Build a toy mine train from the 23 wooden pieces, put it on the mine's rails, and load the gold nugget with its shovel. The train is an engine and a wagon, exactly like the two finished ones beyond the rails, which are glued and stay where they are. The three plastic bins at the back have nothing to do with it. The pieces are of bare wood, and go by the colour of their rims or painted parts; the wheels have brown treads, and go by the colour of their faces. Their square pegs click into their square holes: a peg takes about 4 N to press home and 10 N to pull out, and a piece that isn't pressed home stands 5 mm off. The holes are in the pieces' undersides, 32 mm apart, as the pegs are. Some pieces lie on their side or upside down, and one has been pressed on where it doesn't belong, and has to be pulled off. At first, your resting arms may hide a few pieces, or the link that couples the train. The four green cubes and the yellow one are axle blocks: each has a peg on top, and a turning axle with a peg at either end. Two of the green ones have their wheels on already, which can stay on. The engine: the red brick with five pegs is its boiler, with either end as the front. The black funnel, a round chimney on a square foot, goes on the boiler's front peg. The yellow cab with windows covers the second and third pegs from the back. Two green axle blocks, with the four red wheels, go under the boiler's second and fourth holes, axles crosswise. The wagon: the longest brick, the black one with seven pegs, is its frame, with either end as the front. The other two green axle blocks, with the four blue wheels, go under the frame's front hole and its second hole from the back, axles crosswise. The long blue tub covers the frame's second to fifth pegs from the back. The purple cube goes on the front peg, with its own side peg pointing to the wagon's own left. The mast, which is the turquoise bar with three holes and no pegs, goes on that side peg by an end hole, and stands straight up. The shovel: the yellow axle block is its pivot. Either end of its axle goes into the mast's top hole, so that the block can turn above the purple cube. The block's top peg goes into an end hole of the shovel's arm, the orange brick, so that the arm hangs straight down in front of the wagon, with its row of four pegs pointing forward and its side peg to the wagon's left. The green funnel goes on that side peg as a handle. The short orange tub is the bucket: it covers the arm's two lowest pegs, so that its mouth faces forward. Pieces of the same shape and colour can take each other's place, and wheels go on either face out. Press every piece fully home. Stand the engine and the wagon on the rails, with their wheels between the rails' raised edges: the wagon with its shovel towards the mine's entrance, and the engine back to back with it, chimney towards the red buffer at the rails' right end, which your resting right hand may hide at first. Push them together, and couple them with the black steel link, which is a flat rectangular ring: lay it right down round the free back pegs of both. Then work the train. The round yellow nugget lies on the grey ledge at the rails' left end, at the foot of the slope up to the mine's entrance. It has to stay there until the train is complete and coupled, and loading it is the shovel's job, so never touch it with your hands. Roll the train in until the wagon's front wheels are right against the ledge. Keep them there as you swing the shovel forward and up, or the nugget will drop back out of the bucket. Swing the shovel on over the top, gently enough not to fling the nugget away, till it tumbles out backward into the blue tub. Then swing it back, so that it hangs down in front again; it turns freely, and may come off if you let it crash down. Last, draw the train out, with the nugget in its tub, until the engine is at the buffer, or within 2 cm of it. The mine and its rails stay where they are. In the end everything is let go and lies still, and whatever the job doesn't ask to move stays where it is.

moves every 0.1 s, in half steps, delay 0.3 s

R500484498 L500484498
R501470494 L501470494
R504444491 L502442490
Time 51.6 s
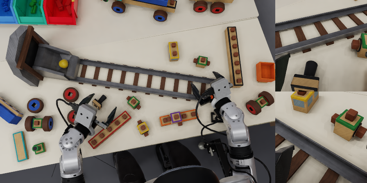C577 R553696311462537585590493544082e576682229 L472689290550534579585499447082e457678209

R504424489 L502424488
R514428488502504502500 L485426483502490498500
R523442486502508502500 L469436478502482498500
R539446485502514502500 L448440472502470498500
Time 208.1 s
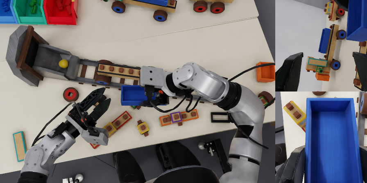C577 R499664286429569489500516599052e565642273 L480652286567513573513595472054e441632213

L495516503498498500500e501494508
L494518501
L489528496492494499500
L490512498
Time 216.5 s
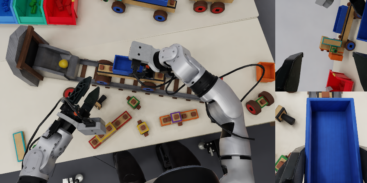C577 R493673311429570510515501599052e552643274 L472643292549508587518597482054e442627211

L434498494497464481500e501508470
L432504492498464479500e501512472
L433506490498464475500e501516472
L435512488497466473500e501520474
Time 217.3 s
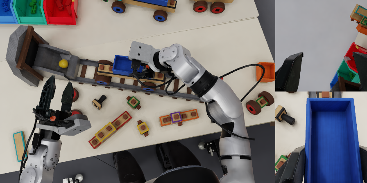C577 R493673311429570510515501599052e552643274 L454632290514492599539592502054e443629201

L471544493493482460500e497540491
L484550497491488460500e496542497
L498556502489492459500e495544503
L511558508487498459500e496544509
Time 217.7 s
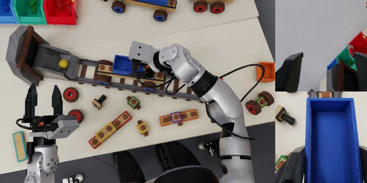C577 R493673311429570510515501599052e552643274 L445633287496488599557581512054e443635197

L524558513487502461500e495544515
L538560515486508463500e496540522
L552560518484512467500e497538526
L564554518483516469500e497536530
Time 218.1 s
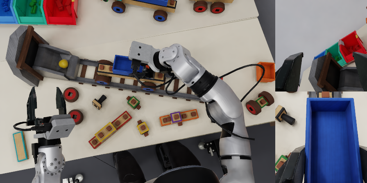C577 R493673311429570510515501599052e552643274 L444638288489491599575565514054e442644198

L572548519483520472500e498534534
L578546516484522477500e499530536
L585542513483526481500e499524538
L590536510484528485500e501520539
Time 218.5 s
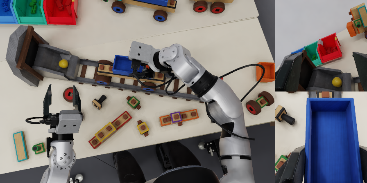C577 R493673311429570510515501599052e552643274 L453645291495498600588547505054e442651202

L588530506484528487500e501516541
L587528504485528491500e501514539
L582526499487526496500e501510537
L576522495488526498500e502506535
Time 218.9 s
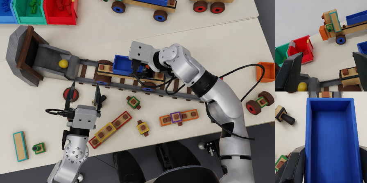C577 R493673311429570510515501599052e552643274 L467649294511503599593535489054e442656209

L569518492488524500500e503504531
L561516491490522500500e503502529
L553514489491518503500e502500523
L542514491493514503500e501498518
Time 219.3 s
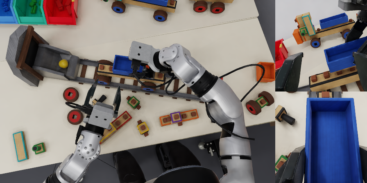C577 R493673311429570510515501599052e552643274 L481651294526508596592529472054e442659216

L532510494495510503500e501498514
L519510495497506504500e501498508
L509506496e500498502
L505504497
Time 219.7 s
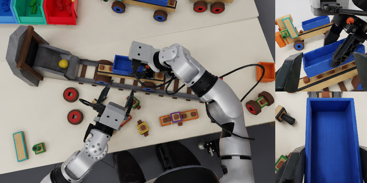C577 R493673311429570510515501599052e552643274 L490653293536511592589527462054e443659220

L502500498
hold
hold
L502520500
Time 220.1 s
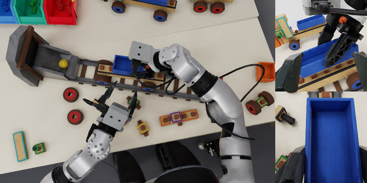C577 R493673311429570510515501599052e552643274 L491653292538512592588526460054e443660221

L504538501
L506550501
L504546503
L506540503
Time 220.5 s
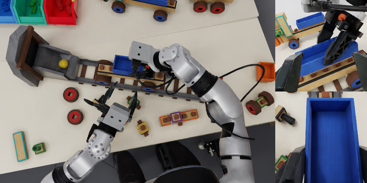C577 R493673311429570510515501599052e552643274 L492656292538513591588526460054e443660221

L504532501
L504522501
L502518500
L504516499
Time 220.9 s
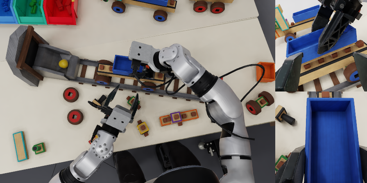C577 R493673311429570510515501599052e552643274 L492664292538513592588527460054e445665218

L504518499e498498498
L504518499e498496498
L504518499
L504514499
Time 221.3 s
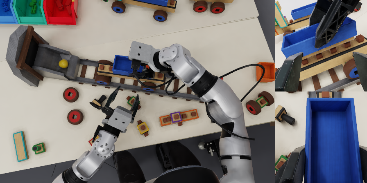C577 R493673311429570510515501599052e552643274 L493667293538513592588527460054e446666217

L502508498
hold
hold
hold
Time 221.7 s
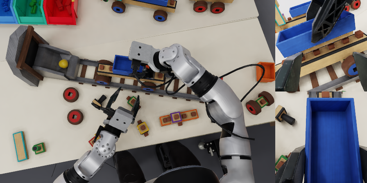C577 R493673311429570510515501599052e552643274 L493670293538513592588527460054e446667217

hold
R496502499508500499490
R494506497516498499490
R494506497514498501490
R496502499508500501490
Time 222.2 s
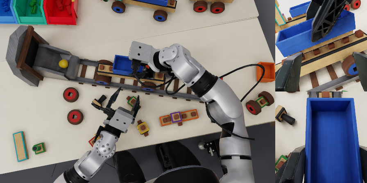C577 R493673311430570510515500599052e552643274 L493670293538513592588527460054e446667217

R496498501
R498496502
hold
hold
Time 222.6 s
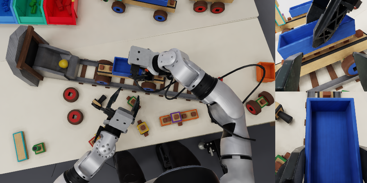C577 R492675311430570514514494599052e553645274 L493670292538513592587528460054e446667217

hold
hold
hold
hold
hold
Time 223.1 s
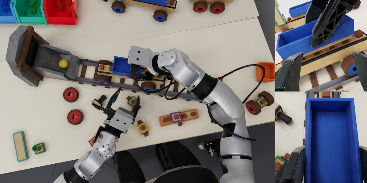C577 R492675311430570514514494599052e554645274 L493670292538513592587528460054e446667217

R506500499
R511500498
R511500498
R505498497
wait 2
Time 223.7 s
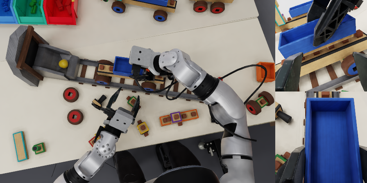C577 R493675311430570515514494599052e554645274 L493670292538513592587528460054e446667217

hold
hold
hold
R502502500
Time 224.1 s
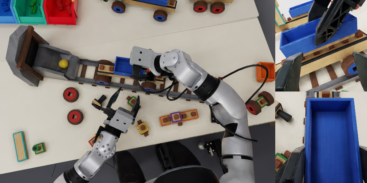C577 R493674311430570515514493599052e555645274 L493670292538513592587528460054e446667217

hold
R502504500
R500504498
R500506498
R498506500
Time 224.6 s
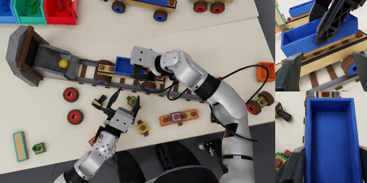C577 R494675311430570515515494599052e555645274 L493670292538513592587528460054e446667217

R500504500
hold
hold
hold
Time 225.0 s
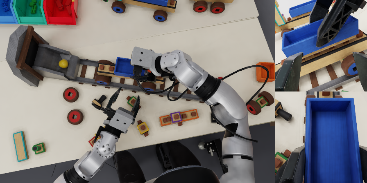C577 R494675310430569515514494599052e556645274 L493670292538513592587528460054e446667217

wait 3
R502510500496500497490
R504516499494502497490
R507524497495502495490
R509526496495502495490
R509528496495502493490
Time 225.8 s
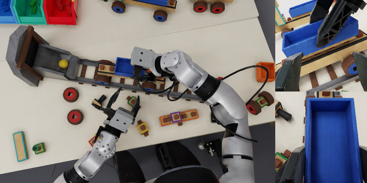C577 R494676311429569514515494599052e556646274 L493670292538513592587528460054e446667217

R511534494491504492490
R516540493490504490490
R518546491488504488490
R520552489486506485490
